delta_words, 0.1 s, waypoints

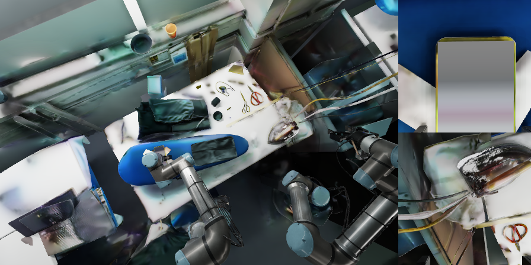R 707 939 140, -9 87 48, -98 2 -21, 88. L -245 1228 -21, -1 100 -1, -98 -1 -21, 88. Camera 1364, 0 99 13, 100 0 0

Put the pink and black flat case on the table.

L up 7 near 1 tipaway 0
